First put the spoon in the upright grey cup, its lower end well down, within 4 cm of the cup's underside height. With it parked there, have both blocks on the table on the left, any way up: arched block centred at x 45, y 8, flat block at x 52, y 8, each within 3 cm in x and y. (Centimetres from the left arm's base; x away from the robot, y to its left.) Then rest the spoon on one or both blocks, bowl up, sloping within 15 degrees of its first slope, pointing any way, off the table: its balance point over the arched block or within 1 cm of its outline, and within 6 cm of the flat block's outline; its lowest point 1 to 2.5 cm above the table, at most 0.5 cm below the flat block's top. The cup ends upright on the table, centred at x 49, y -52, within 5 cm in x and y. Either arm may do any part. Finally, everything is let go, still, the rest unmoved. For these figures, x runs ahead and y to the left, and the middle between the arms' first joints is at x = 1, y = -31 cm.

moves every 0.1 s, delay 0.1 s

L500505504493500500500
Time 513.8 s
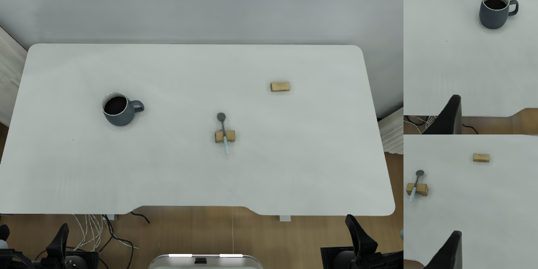C571 R578626255494561579599493513100 L429630250497568574600500503100

L500509508485501500500
L501516515474503501500
L502519519467505502500
L505517528466513504500
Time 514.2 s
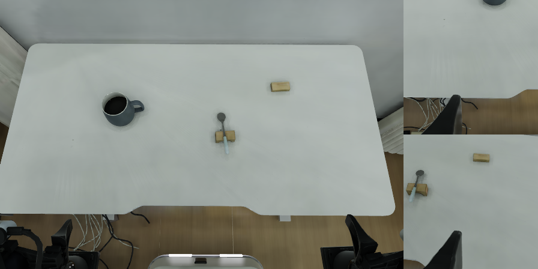C571 R578626255494561579599493513100 L429634252498582558600501502100

L508514536468520505500
L510514550473527503500
L512515560476531501500
L511519571483529500500
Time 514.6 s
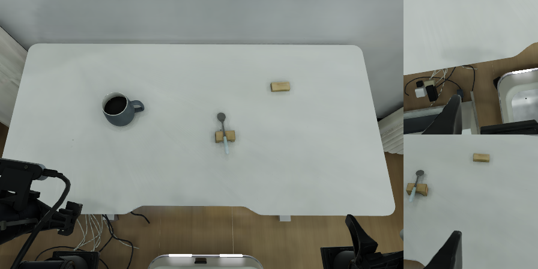C571 R578626255494561579599493513100 L431640264501598521598503479100

L509523578487524499500
L507529581493518498500
L507533581496516497500
L507536579500514498500
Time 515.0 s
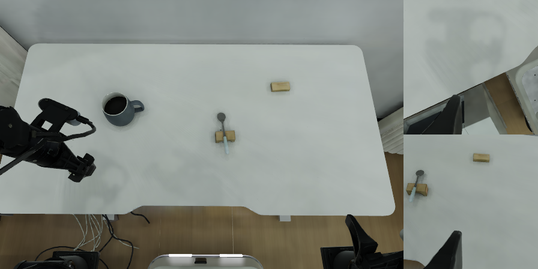C571 R578626255494561579599493513100 L433649288505600502589496455100

L506538578502513498500
L505541576504512498500
L505544575505511498500
L504543570507510499500
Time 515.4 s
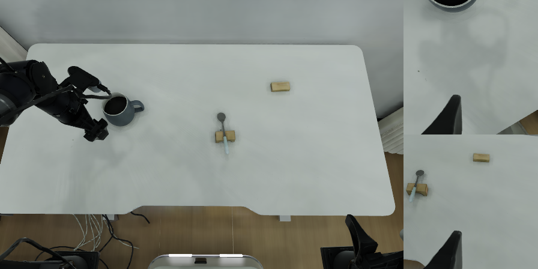C571 R578626255494561579599493513100 L434663313507600502582495442100

L503542565508509500500
L503535553507507500500
L503529544507506499500
L504517527504503499500
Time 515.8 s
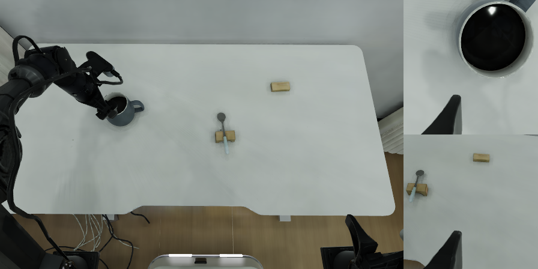C571 R578626255494561579599493513100 L434675331507600507576499435100

L504508514503502499500
L503502506
L503501505
L503501504
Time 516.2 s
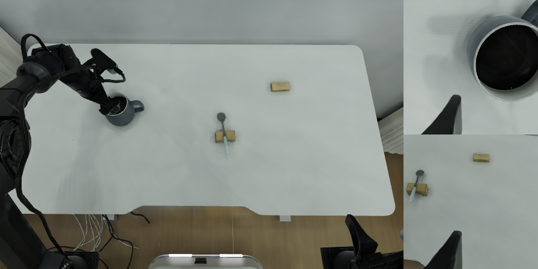C571 R578626255494561579599493513100 L434679337508599509574500433100

L503501504
L503501503
L502501502
hold
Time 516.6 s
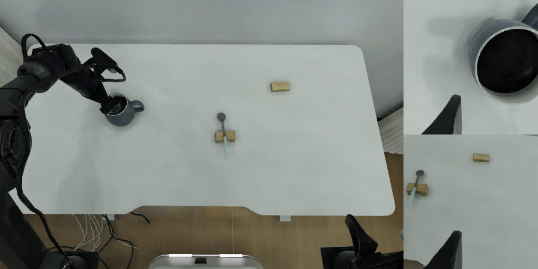C571 R578626255494561579599493513100 L435680337509599510574500433100

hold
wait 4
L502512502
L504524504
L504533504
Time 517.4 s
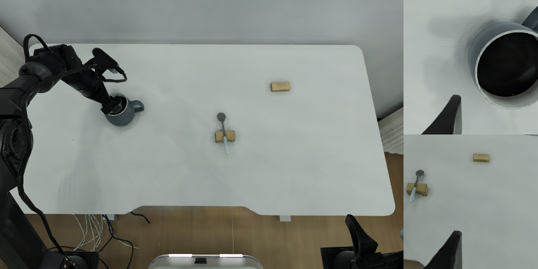C571 R578626255494561579599493513100 L435682338509599510574501433100

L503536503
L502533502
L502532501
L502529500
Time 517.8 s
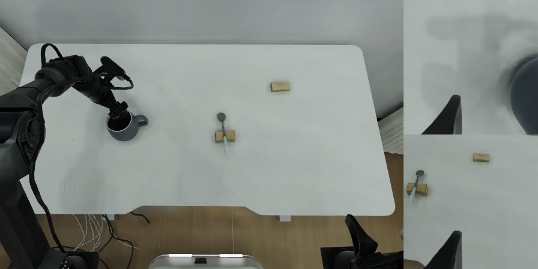C571 R578626255494561579599493513100 L436693339509599510574501432100

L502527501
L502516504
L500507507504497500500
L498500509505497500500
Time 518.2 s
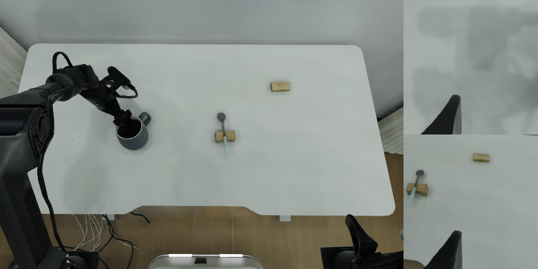C571 R578626255494561579599493513100 L438701337509599506572498431100

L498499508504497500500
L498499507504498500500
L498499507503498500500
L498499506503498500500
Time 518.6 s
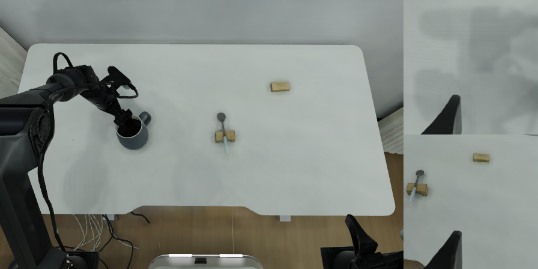C571 R578626255494561579599493513100 L438701338509599508572499431100

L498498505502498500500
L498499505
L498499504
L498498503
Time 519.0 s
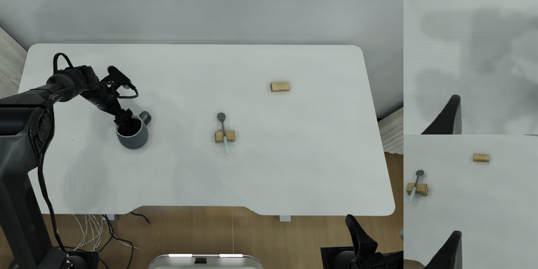C571 R578626255494561579599493513100 L438701338509599509573499432100

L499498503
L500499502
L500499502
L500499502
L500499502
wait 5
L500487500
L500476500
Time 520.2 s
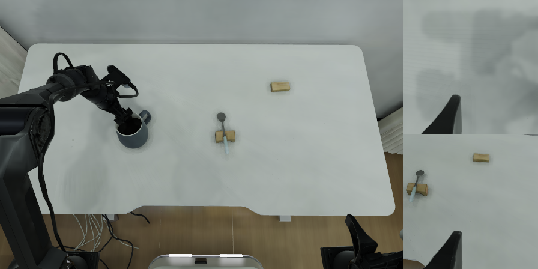C571 R578626255494561579599493513100 L438701339509599510573500432100

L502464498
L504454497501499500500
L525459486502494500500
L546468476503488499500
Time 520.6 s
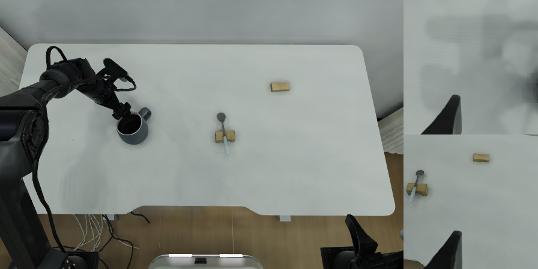C571 R578626255494561579599493513100 L438692340509599513576502435100

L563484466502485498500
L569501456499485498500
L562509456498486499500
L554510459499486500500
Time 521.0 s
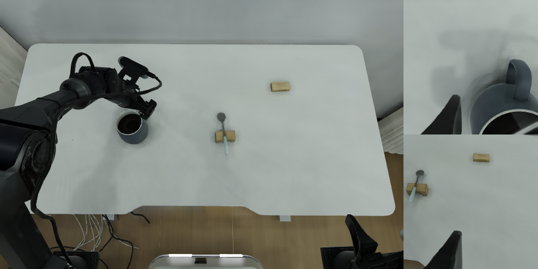C571 R578626255494561579599493513100 L459684335509597523587503452100

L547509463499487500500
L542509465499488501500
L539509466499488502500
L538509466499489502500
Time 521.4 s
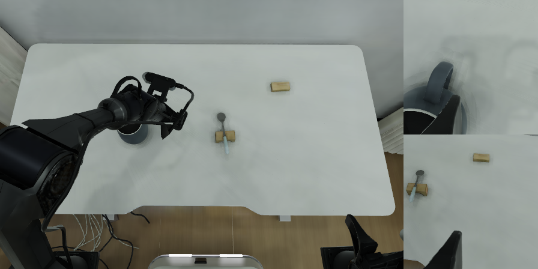C571 R578626255494561579599493513100 L477685328508595529595501468100

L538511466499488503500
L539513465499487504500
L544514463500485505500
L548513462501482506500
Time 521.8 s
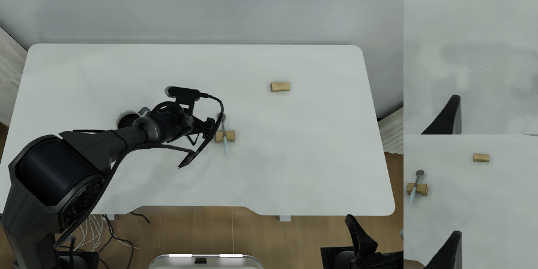C571 R578626255494561579599493513100 L495686320508594534599497483100

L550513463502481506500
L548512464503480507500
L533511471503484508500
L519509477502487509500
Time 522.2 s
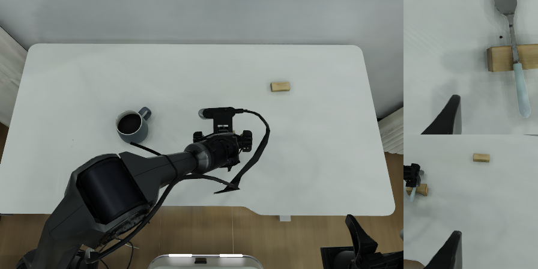C571 R578626255494561579599493513100 L518688309505592538600493504100

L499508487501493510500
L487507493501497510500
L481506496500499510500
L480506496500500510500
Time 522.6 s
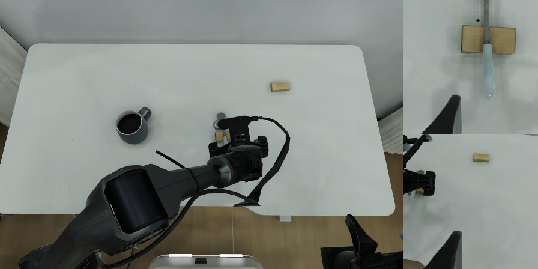C571 R578626255494561579599493513100 L525689306502592540599492513100

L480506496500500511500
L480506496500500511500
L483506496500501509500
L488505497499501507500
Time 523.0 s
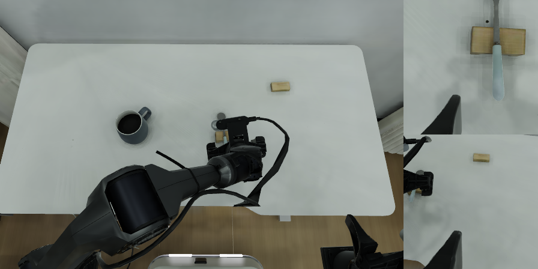C571 R578626255494561579599493513100 L523689306497592540599497513100

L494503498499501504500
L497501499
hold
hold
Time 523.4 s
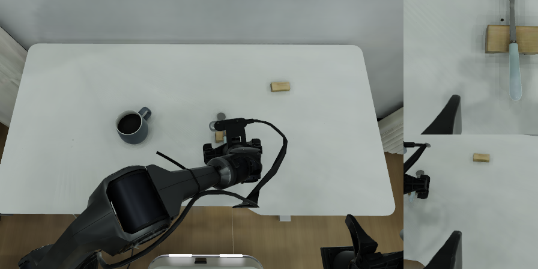C571 R578626255494561579599493513100 L520690305493592539599502513100

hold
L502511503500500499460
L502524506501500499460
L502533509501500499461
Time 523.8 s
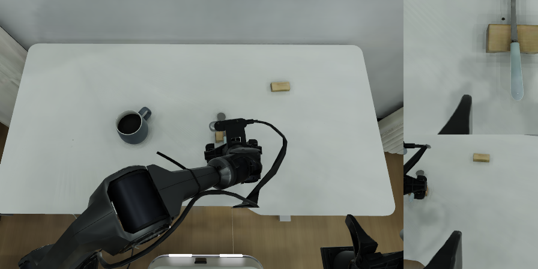C571 R578626255494561579599493513100 L520692305492592539599503512076

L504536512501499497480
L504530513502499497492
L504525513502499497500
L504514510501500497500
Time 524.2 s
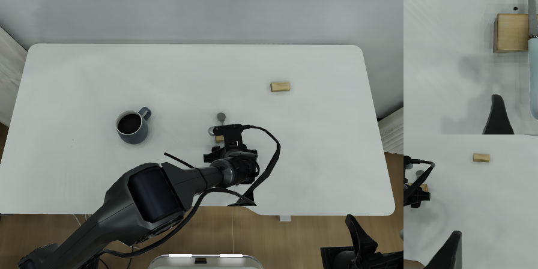C571 R578626255494561579599493513100 L519704306491592539599504512046

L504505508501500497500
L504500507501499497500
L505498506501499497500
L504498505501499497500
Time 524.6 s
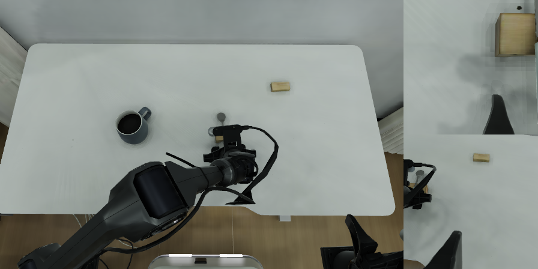C571 R578626255494561579599493513100 L519707307492591540599504512046

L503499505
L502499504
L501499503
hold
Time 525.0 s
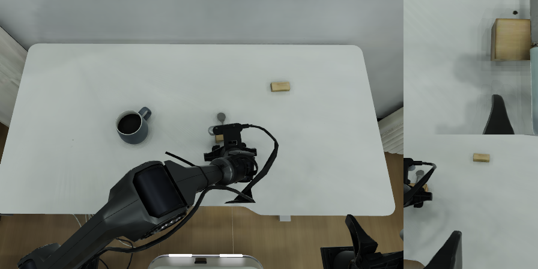C571 R578626255494561579599493513100 L520706308493591540599502513046

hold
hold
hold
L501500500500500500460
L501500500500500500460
